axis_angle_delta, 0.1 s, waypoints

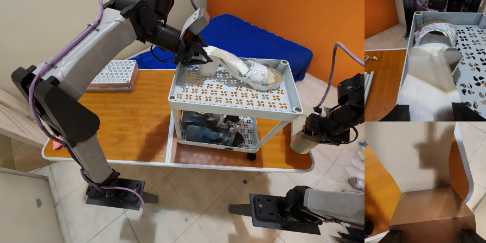R 229 -392 121, 3 -4 -100, -36 -93 2, 42. L 350 -7 351, -5 -92 -40, -100 4 3, 28. Camera -28 11 620, 50 10 -86, 11 -99 -5

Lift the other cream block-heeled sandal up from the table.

right position: 0.4 -0.2 1.3; rotation: -0.48 -0.88 -0.03 2.1; gripper: 0.0
left position: -0.1 0.0 0.1; rotation: -1.00 -0.08 -0.04 0.4; gripper: 0.0
